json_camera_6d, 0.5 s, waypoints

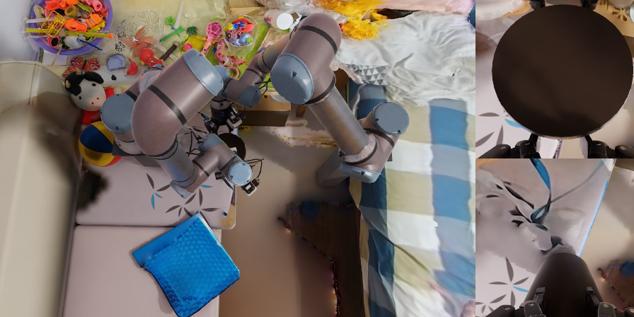R -59 -98 1545, 3 62 79, 98 -18 10, 48. L -24 54 1499, -11 2 99, 97 -21 11, 48. Camera 2004, 0 -26 -97
{"right": {"position": [-0.059, -0.098, 1.545], "rotation": [-0.209, -0.764, 0.611, 0.977, -0.185, 0.104], "gripper": 0.048}, "left": {"position": [-0.024, 0.054, 1.499], "rotation": [-0.209, -0.978, -0.001, 0.972, -0.208, 0.108], "gripper": 0.048}}

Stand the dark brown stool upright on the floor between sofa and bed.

{"right": {"position": [0.071, -0.039, 1.545], "rotation": [-0.279, -0.740, 0.612, 0.958, -0.258, 0.124], "gripper": 0.048}, "left": {"position": [0.115, 0.104, 1.503], "rotation": [-0.278, -0.960, -0.018, 0.952, -0.278, 0.128], "gripper": 0.049}}
